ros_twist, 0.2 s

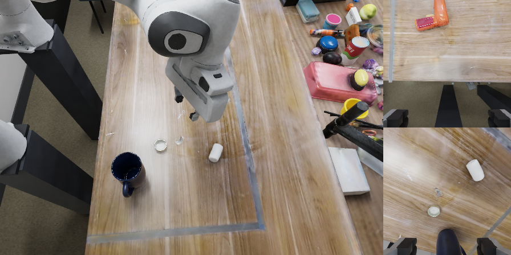R 586 -252 195, -28 -27 -92, 49 -86 10, 58. L 332 251 305, 1 1 -100, 0 -100 -1, 78. Camera 576 -598 756, 3 45 -89, 100 -7 0

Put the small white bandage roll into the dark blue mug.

right_twist: {linear: {x: 0.097, y: -0.001, z: -0.081}, angular: {x: -0.10, y: 0.18, z: 0.19}}
right_gripper: {position: 0.058}
left_twist: {linear: {x: 0.000, y: 0.000, z: 0.000}, angular: {x: 0.00, y: 0.00, z: 0.00}}
left_gripper: {position: 0.078}
